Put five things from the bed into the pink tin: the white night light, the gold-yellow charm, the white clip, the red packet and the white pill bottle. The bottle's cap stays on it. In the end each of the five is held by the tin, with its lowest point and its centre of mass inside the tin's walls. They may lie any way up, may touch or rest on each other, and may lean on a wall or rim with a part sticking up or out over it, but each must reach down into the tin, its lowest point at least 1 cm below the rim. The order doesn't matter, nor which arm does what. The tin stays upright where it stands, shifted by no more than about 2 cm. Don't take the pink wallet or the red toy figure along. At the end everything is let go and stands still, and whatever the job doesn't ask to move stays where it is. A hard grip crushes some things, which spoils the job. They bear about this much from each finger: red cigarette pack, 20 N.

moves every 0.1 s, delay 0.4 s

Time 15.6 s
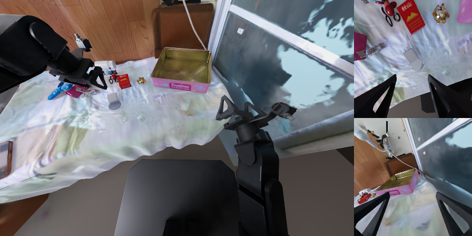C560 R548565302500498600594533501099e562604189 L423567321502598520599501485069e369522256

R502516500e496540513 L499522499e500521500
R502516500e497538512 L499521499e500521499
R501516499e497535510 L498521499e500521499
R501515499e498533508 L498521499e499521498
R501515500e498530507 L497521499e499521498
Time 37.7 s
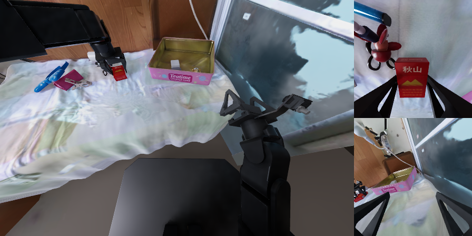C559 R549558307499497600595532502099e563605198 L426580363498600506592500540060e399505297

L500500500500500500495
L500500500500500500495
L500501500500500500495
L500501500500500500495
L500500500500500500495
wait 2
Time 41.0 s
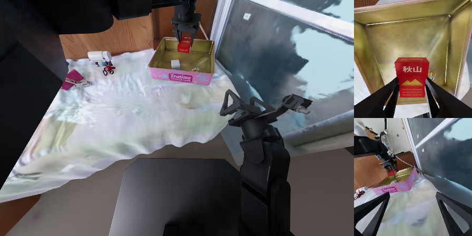C559 R549558307499497600595532502099e563605198 L514560383507598517594499466049e462498314

L498519501
L499513499
L501507499501501500521
L501505499500501500521
L501504497499501501513
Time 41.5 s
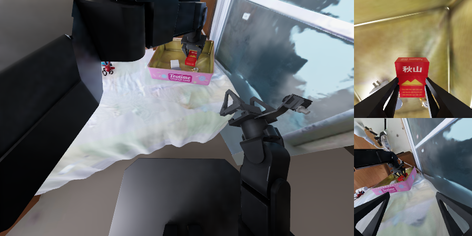C559 R549558307499497600595532502099e563605198 L518575386508598516594499465049e472509314

L500504499
L500504499
L500504499
L501504499
L501503499
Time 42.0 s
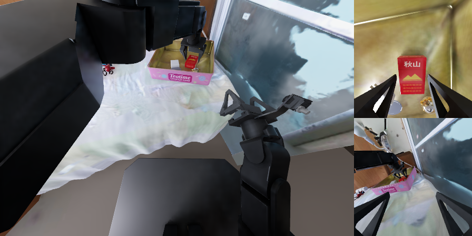C559 R549558307499497600595532502099e563605198 L518576386508598517593499464068e472510314

hold
hold
hold
L501489500
L500478499
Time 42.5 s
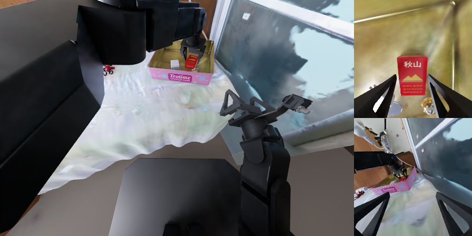C559 R549558307499497600595532502099e563605198 L518577385507598517593499464068e472510314

L484461495501502499500
L468444492501504499500
L441447488500507500490
L433460483499508500490
L432477474497512501484
L435483472497515502490
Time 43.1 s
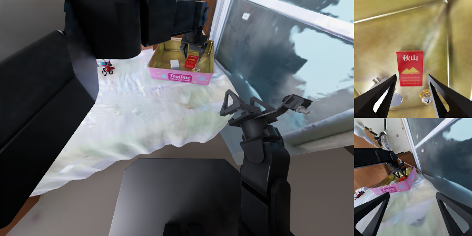C559 R549558307499497600595532502099e563605198 L514567382505599515592501460068e463504314

L432485472497515503490
L428487475498514503494
L427491476498514503500
L427494475497515503500
L427495476497515503500
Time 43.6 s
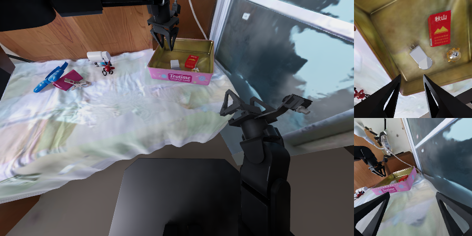C559 R549558307499497600595532502099e563605198 L480555372505599509581501442046e428493308

L426496477498513503500e459491468
L426499477498512503500e464490468
L426499477498512503500
L426504478498510502500
L425507478498508502500
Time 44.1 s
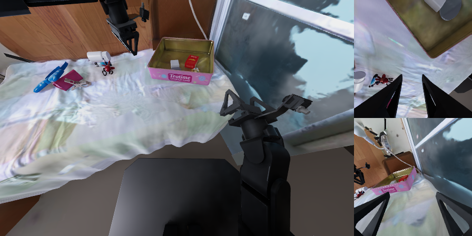C559 R549558307499497600595532502099e563605198 L445555360500600501559501419043e403491295

L428510479499506502500
L433512481499504501500
L446515483e484507483
L456518486499498499500
L470514489
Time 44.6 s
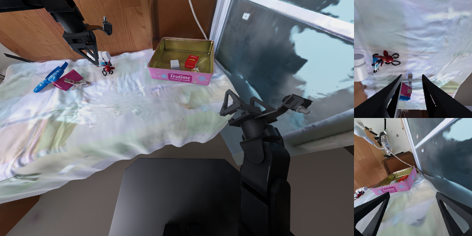C559 R549558307499497600595532502099e563605198 L410558349494600498536501407043e389492283

L480512494
L490509496
L493505497
L495502498
L495501497
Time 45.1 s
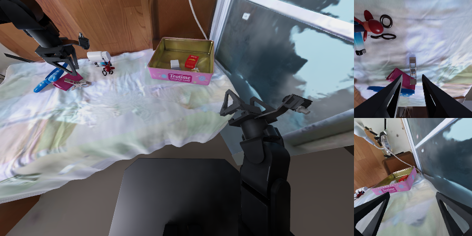C559 R549558307499497600595532502099e563605198 L393566344493600496532499405043e384495278

L495500497
L495500497
L496500497
L496500498
L497500498
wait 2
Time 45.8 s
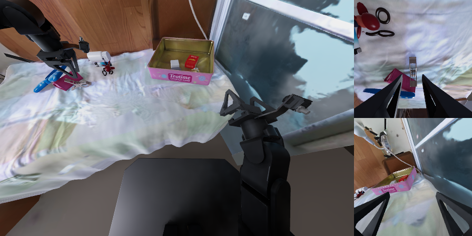C559 R549558307499497600595532502099e563605198 L392567343493600497533499406043e383496278

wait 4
L500509499
L499518497501498500500
L498524495
L500524495499499500500
L502518498
L502514498
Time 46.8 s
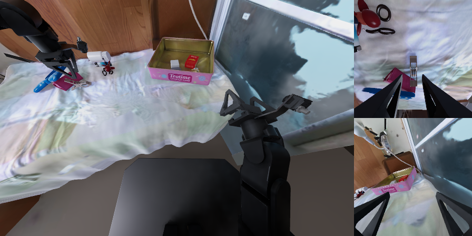C559 R549558307499497600595532502099e563605198 L390570343494600498536501407043e382498277

L502508500
L501506500
L501503500
L501502500
hold
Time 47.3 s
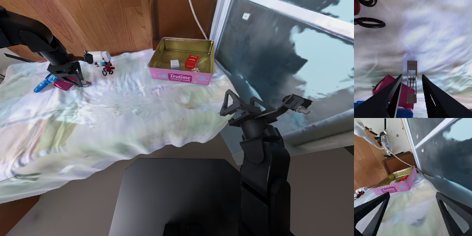C559 R549558307499497600595532502099e563605198 L389578342494600497537499407043e381502277

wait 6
L501501500500500500495
L501501500500500500495
L501500500500500500490
L500500500500500500490
L500500500500500500490
L500500500500500500490
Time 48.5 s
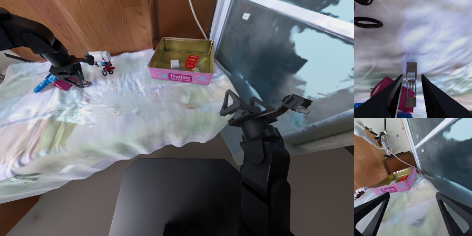C559 R549558307499497600595532502099e563605198 L390579342494600497537500407038e381502277

L500500500500500500490
L500500501500500500490
L500500501500500500490
L500500501500500500495
L500500501500500500495
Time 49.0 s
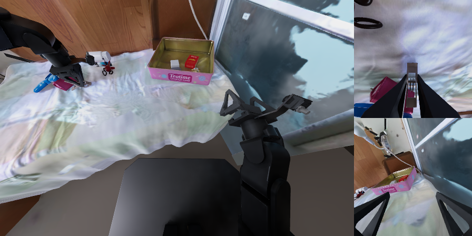C559 R549558307499497600595532502099e563605198 L390579342494600497537500407020e381502277

L505490501500500500495
L510481500500500500505
L527465506501498499500
L540453511502496499500
L552453517503494500500
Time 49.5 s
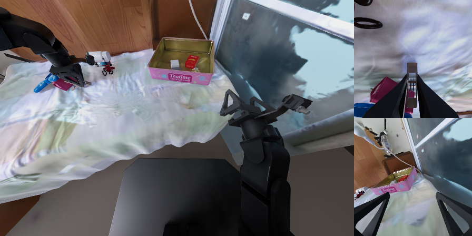C559 R549558307499497600595532502099e563605198 L389578341493600496537499407020e381501277

L563457520502492500500
L567462519501490500500
L567464521503487499500
L567468521503486499500
L569470521503484499500
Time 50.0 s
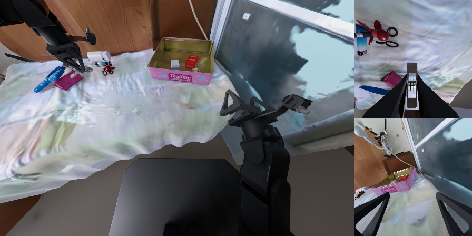C559 R549558307499497600595532502099e563605198 L407559346495600497553500415020e386492279

L572473523503483499500e547475527
L573476524503483499500e553476527
L570484526503482501500
L568492527503481499500
L566506527503482499500
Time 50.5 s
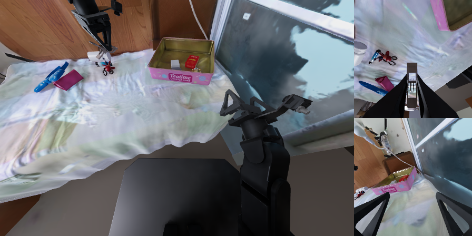C559 R549558307499497600595532502099e563605198 L440546357500600498580499439019e403483291

L566519526502482499500
L551543519500485498500
L537556515501487498500e531541524
L514557506500489499500e510543518
L503553502500493499500
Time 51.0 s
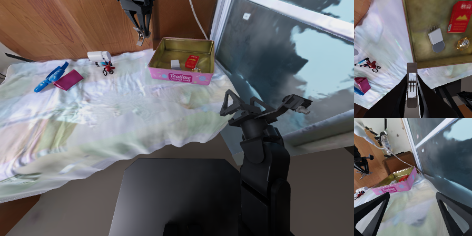C559 R549558307499497600595532502099e563605198 L474544370499600503596502472019e428481304

L499537499500497499500
L497528498
L497519499
L495516498
L495508500500499500516
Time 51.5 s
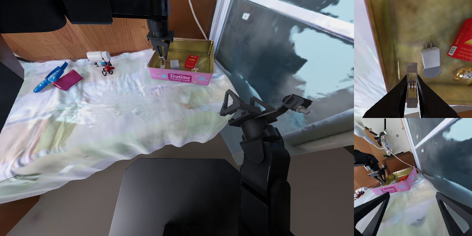C559 R549558307499497600595532502099e563605198 L482570373500600504599500488019e439496312

L496503500500499500516
L497500501500499500510
L497500501
L497500501e495505500
L498500501e495505500
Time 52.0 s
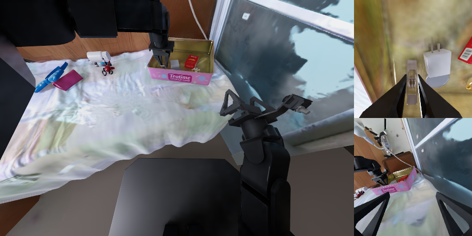C559 R549558307499497600595532502099e563605198 L482576372501600504599500488032e438500313

L499503499
L498502499
hold
hold
hold
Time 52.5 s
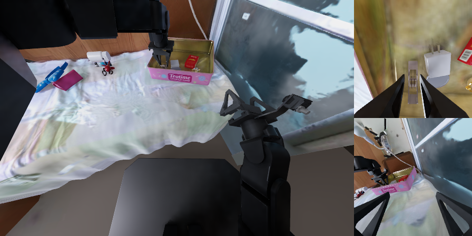C559 R549558307499497600595532502099e563605198 L481576373501600505599500489033e437501313

hold
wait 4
L503489500
L505477500
L503452500503504501500
L501428501506508502500
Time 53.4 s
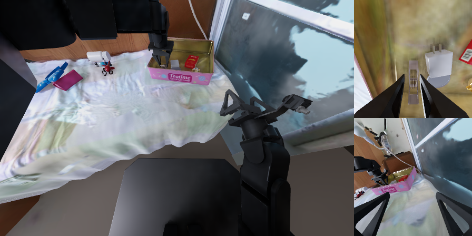C559 R549558307499497600595532502099e563605198 L481576373501600504599500489033e437500313

L479422502508513504514
L458431500509516506514
L436452498509518507520
L429464498509521508514
L426478497509522509512
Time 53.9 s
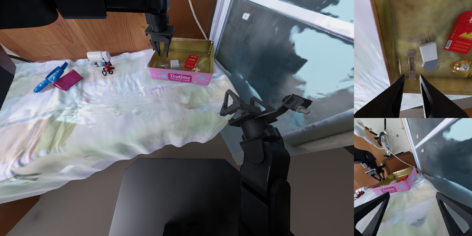C559 R549558307499497600595532502099e563605198 L481554371499600507597502477039e431490308

L425484499510524509507
L424492499510525509500
L422497502511524509500
L423503504510523508500
L422506507510521508500
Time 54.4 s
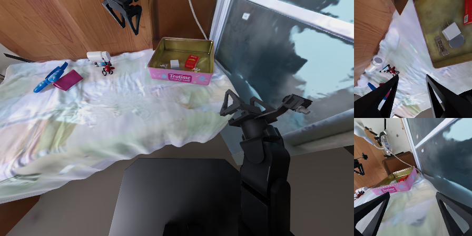C559 R549558307499497600595532502099e563605198 L446539371492596526577522440062e408480294

L421512511509518507500e473524483
L423520512508517506500e478527490
L433533517507514502500
L438537517505511503500
L458536520503508502500
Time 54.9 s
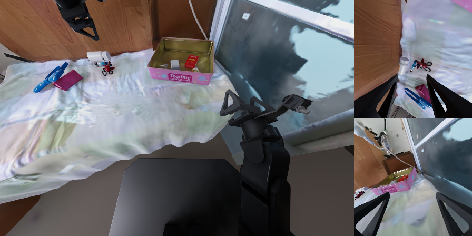C559 R549558307499497600595532502099e563605198 L409541374493587548531548418063e391485282

L473536521501504502500
L491530521500503503500
L501522518
L502511513
L501506509e506507508
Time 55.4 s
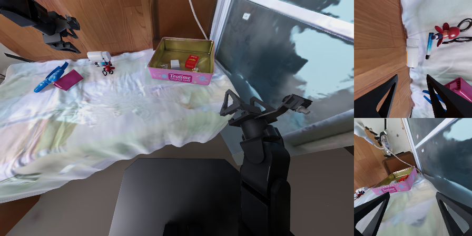C559 R549558307498497600595532503099e563605198 L382559382503582558510557419063e387496283

L502503505e503505504
L506500505
L505498504
L505498504
L505498504
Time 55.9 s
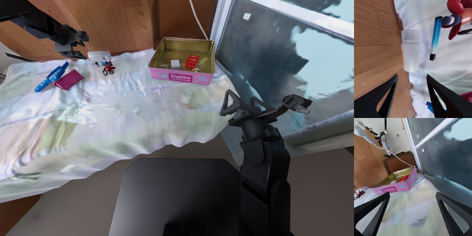C559 R549558307499497600595532502099e563605198 L381567387501582557509557418063e392500290

L505498504
L505498504
L503498503
L501498502
hold
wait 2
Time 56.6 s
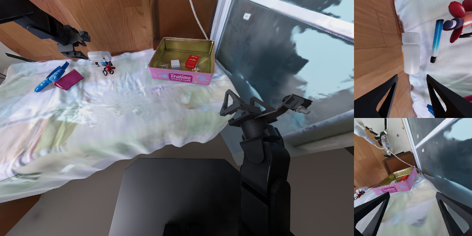C559 R549558307499497600595532502099e563605198 L382567387501582557508557418063e393501290

hold
hold
hold
L503505504
L506509509
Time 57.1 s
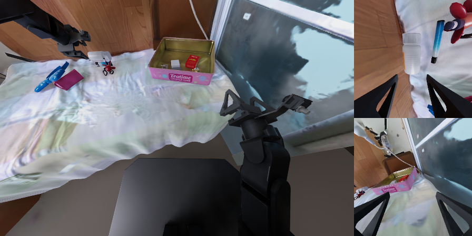C559 R549558307499497600595532502099e563605198 L382566388501582557508557418063e394501292

L508515512
L507521511499499501500
L502521508
L500518508
L498514506
L498512504
L496510501500499501495
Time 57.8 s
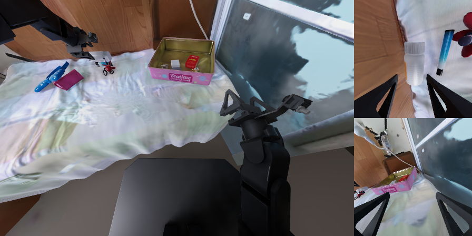C559 R549558307499497600595532502099e563605198 L387571393501582557508557418063e399504297

L495509500500499501495
L497508498499500501491
L497506499499500501494
L499505499
L498505498
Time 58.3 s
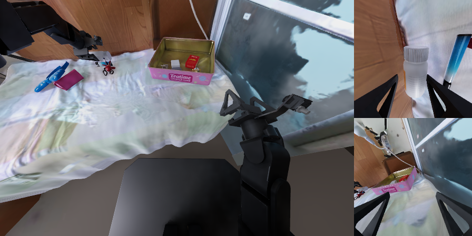C559 R549558307499497600595532502099e563605198 L387574396502581558510558419058e403507300

L498506498
L498506498
L498505498
L499502499
hold
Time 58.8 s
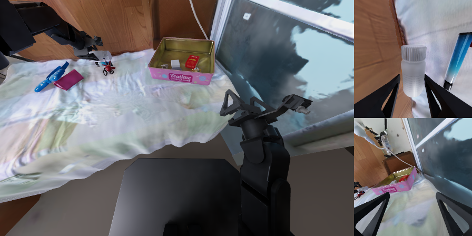C559 R549558307499497600595532502099e563605198 L387575396502581558510558419053e404507301

hold
L499501500500500500495
L499501500500500500495
L499501499500500500490
L499501500500500500490
L500501499500500500495
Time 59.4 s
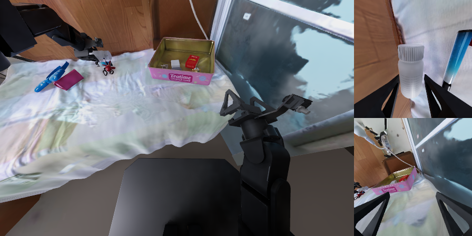C559 R549558307499497600595532502099e563605198 L387576396501582558509557419051e404507301

L499501499500500500495
L503490497500500500495
L506478496500500500505
L526462495
L539445499503500498500
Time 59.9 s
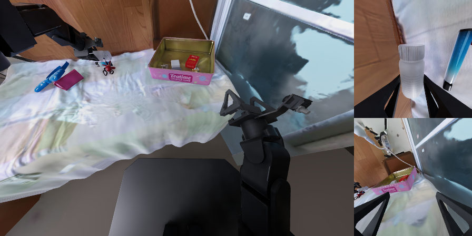C559 R549558307499497600595532502099e563605198 L386576396501582558509558419047e403506300

L561439505504503497500
L572446506503504497500
L575457507502504498500
L582459510502504498500e517493510
L586461512503505498500e523495515
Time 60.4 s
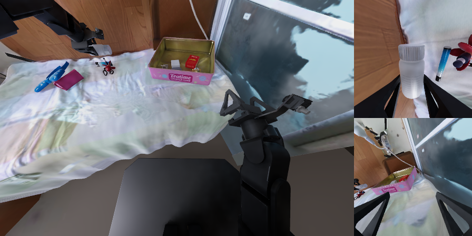C559 R549558307499497600595532502099e563605198 L398561393497583556510556418047e401500297

L587467511503504496500
L581476509501503499500
L583478510502503498500
L583483511502502498500
L580489511
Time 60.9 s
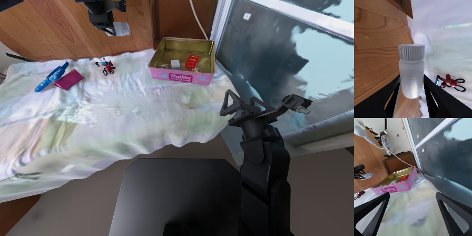C559 R549558307499497600595532502099e563605198 L433546396498583556510556417047e409495301

L576503511e551511520
L574513511e554517518
L562539508
L549551507
L527554505
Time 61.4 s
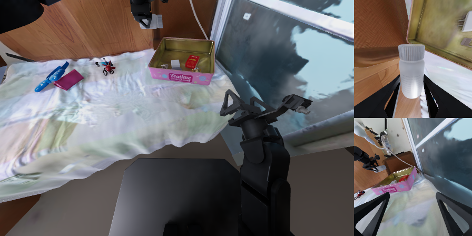C559 R549558307499497600595532502099e563605198 L473540401500582558507558419047e431496310

L512553503
L501542502
L497534501
L500520501
L502512500
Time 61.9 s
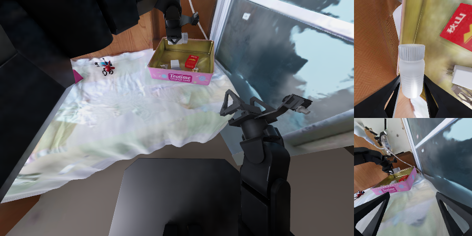C559 R549558307499497600595532502099e563605198 L495563404502582558508557418047e450507316

L503504500501501500516
L503500500500501500516
L503499500500501500511
L502498501e500503500
L502498501
